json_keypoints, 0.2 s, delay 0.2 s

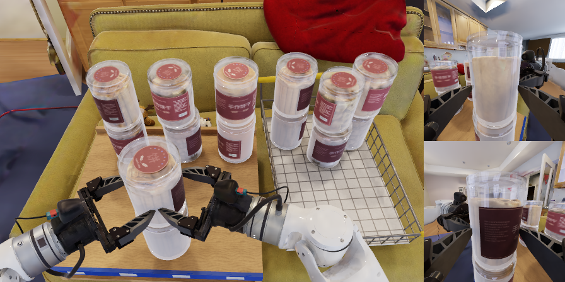R 370 105 382, 35 94 -2, 94 -35 0, 87. L 362 175 383, 55 -84 -1, -84 -55 1, 87. Camera 4 -1 966, 65 4 -76, 1 -100 -4
{"right": {"points": [328.5, -7.4, 384.8, 320.0, 123.8, 382.4, 420.7, 86.3, 382.0]}, "left": {"points": [296.9, 275.7, 384.9, 317.4, 145.9, 383.9, 407.4, 204.5, 382.8]}}

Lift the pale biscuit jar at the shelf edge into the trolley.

{"right": {"points": [323.3, -2.9, 390.4, 312.0, 128.1, 390.4, 413.4, 92.8, 390.4]}, "left": {"points": [293.6, 268.8, 390.4, 310.2, 138.4, 390.6, 401.9, 194.2, 390.4]}}
